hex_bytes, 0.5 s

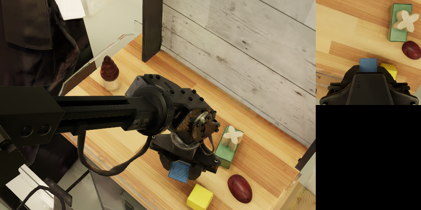R 34 529 232, 0 100 1, 92 1 -39, 28. Camera 587, 0 84 54, 100 0 0

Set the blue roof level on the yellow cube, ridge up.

74996F8138007ED968FFF
